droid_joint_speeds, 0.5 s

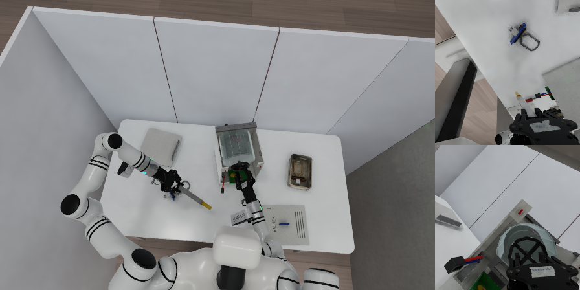R joints -7 125 -135 -66 30 -39 -66, 409 -50 177, 93 37 0, 26 -65 71, 40. L joints -42 -63 -71 -66 63 -96 274, 295 199 262, -19 -61 -77, 95 -30 0, 21. Camera 34 44 1269, 41 2 -91, 9 -100 2

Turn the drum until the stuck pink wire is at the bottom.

[0.14, 0.00, -0.02, 0.05, 0.21, -0.01, -0.13, 0.34, 0.00, 0.00, 0.00, 0.00, 0.00, 0.00, 0.00, 1.00]
